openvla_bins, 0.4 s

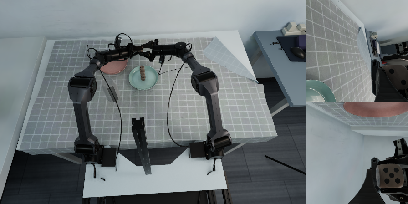R -60 -293 1010, -93 -9 35, -23 90 -37, 49. L -79 -298 1012, 85 -31 42, 34 -28 -90, 26. Camera 937, -2 -46 -89

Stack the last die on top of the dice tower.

127 128 128 129 128 129 23 128 128 128 128 128 128 0
